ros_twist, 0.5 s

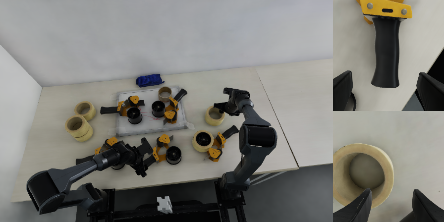R 359 -369 106, 20 -5 -98, -30 -95 -1, 47. L 135 97 105, 9 -16 -98, -88 -47 0, 74. Camera -114 -22 1001, 50 -3 -87, -9 -100 -2

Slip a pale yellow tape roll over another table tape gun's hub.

right_twist: {linear: {x: 0.022, y: -0.001, z: 0.000}, angular: {x: -0.03, y: -0.04, z: 0.17}}
right_gripper: {position: 0.046}
left_twist: {linear: {x: -0.001, y: 0.000, z: -0.001}, angular: {x: 0.00, y: 0.00, z: 0.01}}
left_gripper: {position: 0.073}
